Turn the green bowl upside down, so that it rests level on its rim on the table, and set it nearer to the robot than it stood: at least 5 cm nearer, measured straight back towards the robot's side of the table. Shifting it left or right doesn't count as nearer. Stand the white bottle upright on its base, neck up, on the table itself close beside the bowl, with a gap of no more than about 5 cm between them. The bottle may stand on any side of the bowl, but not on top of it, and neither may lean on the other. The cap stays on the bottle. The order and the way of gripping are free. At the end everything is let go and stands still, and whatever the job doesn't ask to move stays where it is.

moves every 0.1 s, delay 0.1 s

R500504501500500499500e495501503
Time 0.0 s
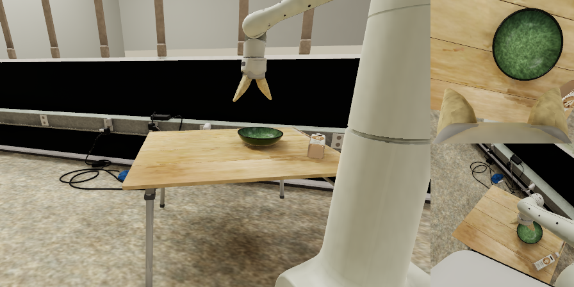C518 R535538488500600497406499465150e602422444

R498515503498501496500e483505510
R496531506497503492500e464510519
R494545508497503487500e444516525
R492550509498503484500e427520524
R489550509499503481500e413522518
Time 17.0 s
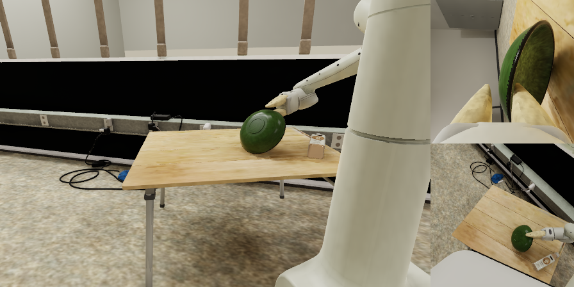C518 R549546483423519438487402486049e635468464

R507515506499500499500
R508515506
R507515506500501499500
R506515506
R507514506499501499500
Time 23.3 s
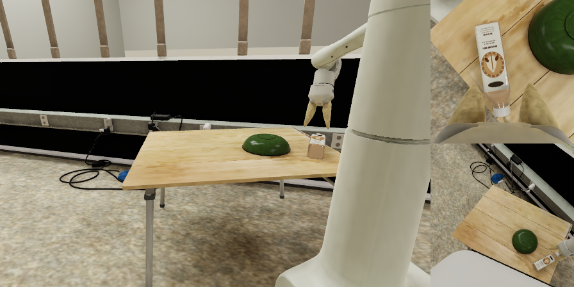C518 R604561486484594468586497449080e644439440

R507496500506489500500e502492490
R504497499504493500500e502495494
R501498499502497500500e501498497
hold
hold
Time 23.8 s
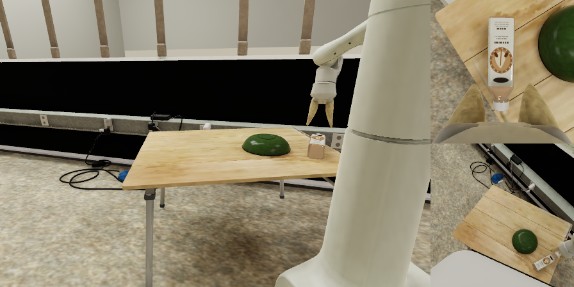C518 R605561485488595473591500459080e644436437

hold
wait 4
R500506499500500500540
R499511497500501500540
R498515495499501500531
R499518493498500500512
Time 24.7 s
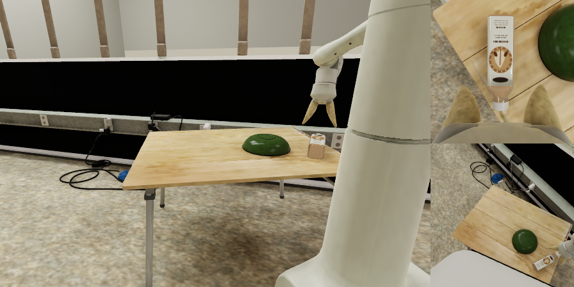C518 R605562485488596474591500458121e645436437

R498520493
R497520493
R497519493
R497518493
R497519493
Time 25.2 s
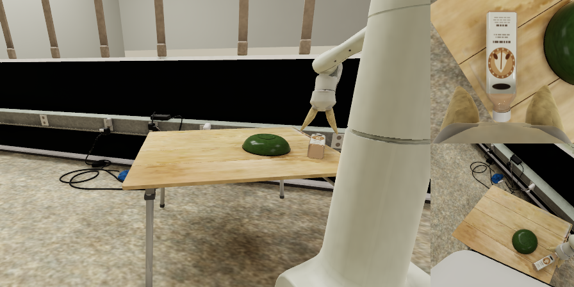C518 R605570483488596473591500458124e645439440

R497519493
R497518493
R497514494
R497512495
R497510496
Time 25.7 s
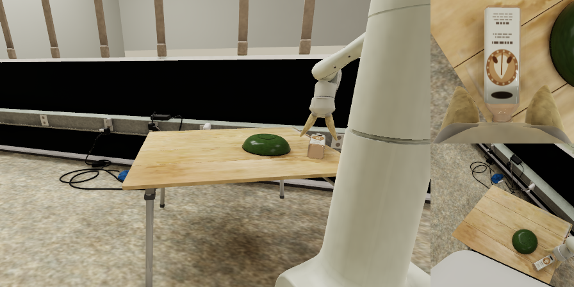C518 R604575481488596473591500458124e645441442

R498508496
R498506497499500500460
R498505497499500500460
R498505497499500500460
R499505498499500500460
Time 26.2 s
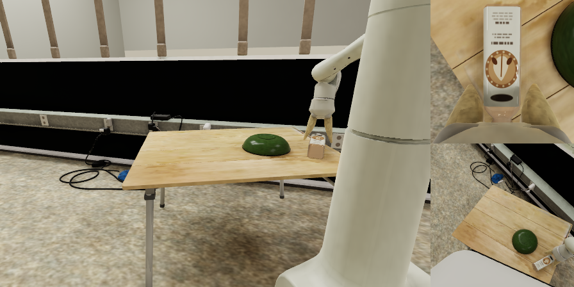C518 R604576481488596473591500458080e645442442

R499505498499500500460
R499503498499500500460
R499503499500500500460
R499503499500500500460
R499503499
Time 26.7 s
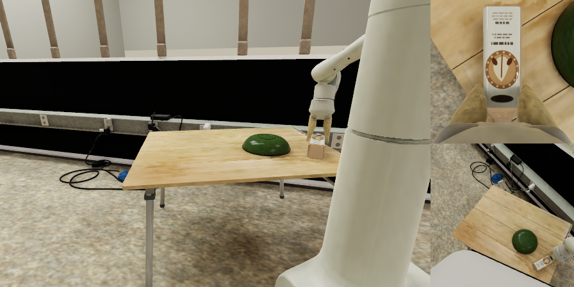C518 R604577481488596473591500458066e644441442

R499497499503499499490
R499491500507499497490
R499485500509498496490
R499481502510498496490
R498480505511497496490
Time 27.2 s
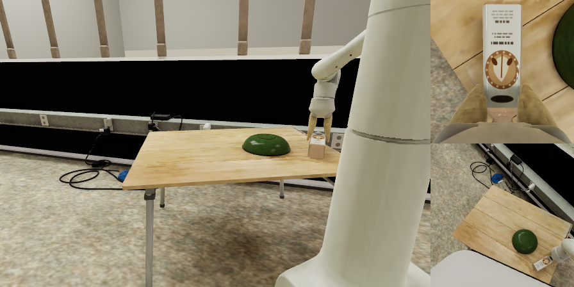C518 R604574480493598483591499460066e643436438

R498480506512496496490
R497480507513496496490
R496482508513495495490
R495482509514494495490
R493483510514494496490
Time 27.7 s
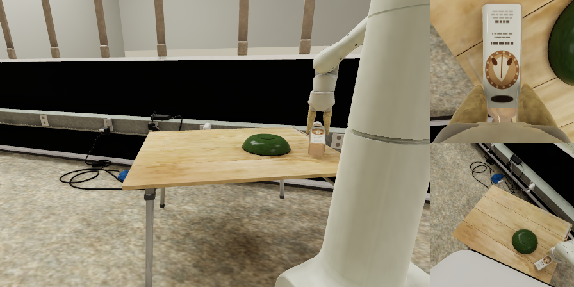C518 R603567483502600504594500467066e639427431

R494483510514494496490
R493485510514494496490
R492485510514494496490
R492486511514494497490
R491486511514494497490
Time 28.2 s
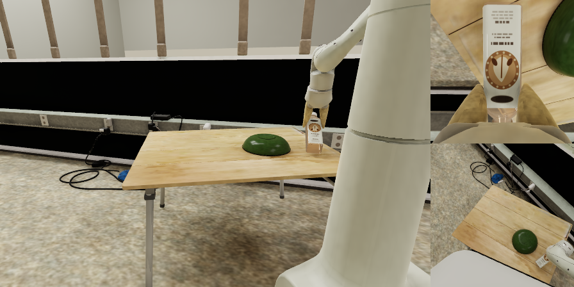C518 R600562488507595529597500476066e636421426

R493489509511495497490
R494491507508496498490
R497492506507497499490
R497492506507497499490
R499493504505499499490
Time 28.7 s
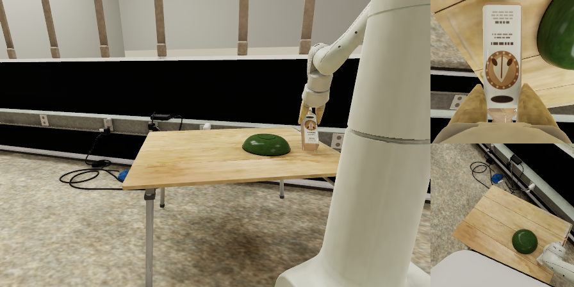C518 R597560492508590543599500483066e634420425

R500494504504499499490
R499494505505498499490
R499494505505499499490
R500494504505499500490
R500495504505499500490
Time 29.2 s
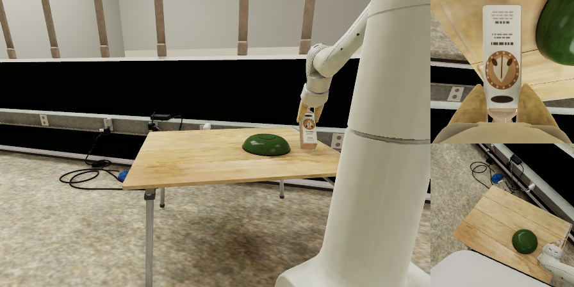C518 R595558494507586550599500486066e634420425

R500496504504499499490
R499496503503499499490
R499497503504499499490
R499497503504498499490
R499499502504498500490
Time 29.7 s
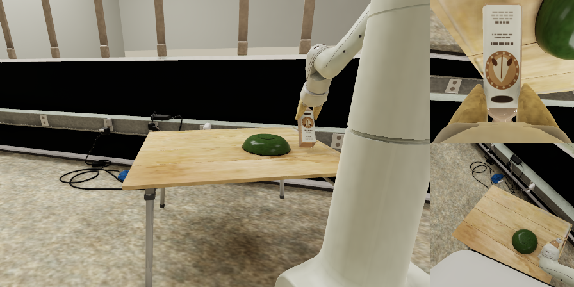C518 R594556495507582556599500489066e634420425

R500499503504499500490
R500500502504499499490
hold
hold
hold
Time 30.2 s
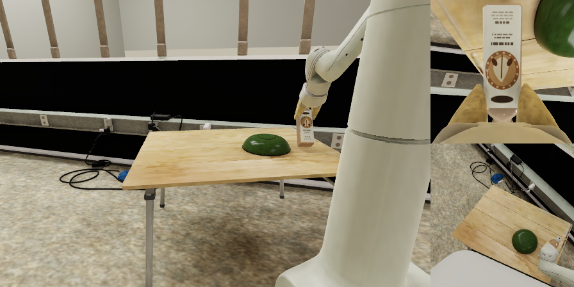C518 R594556497506579561600500490066e634421426

hold
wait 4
R497498505505498500490
R494495510511495499490
R495498505507496499490
R495500504507497500490
